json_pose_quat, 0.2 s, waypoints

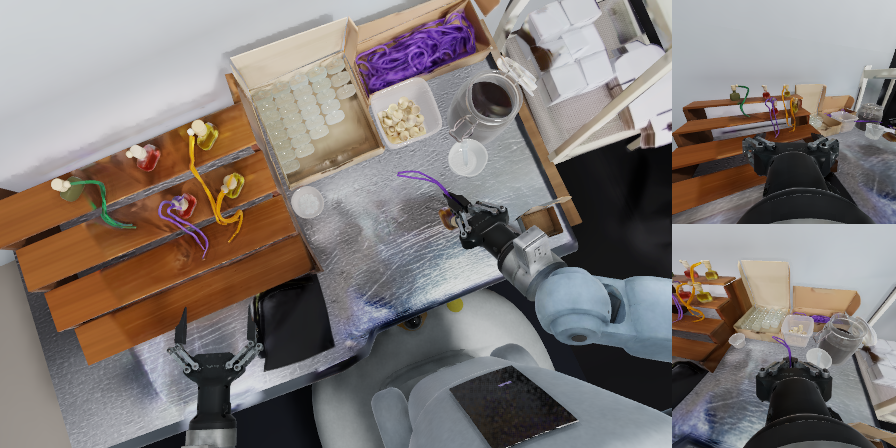R 343 -120 128, 73 19 -66, 25 -97 -1, 5. L 299 318 187, 92 -28 -27, -29 -96 0, 104. Camera 281 113 1021, 9 -3 -100, -34 -94 0
{"right": {"position": [0.343, -0.120, 0.128], "rotation": [0.056, -0.903, -0.112, -0.410], "gripper": 0.005}, "left": {"position": [0.299, 0.318, 0.187], "rotation": [0.089, 0.789, -0.118, 0.596], "gripper": 0.104}}

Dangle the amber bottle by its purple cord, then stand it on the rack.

{"right": {"position": [0.356, -0.110, 0.143], "rotation": [0.067, -0.889, -0.140, -0.432], "gripper": 0.000}}
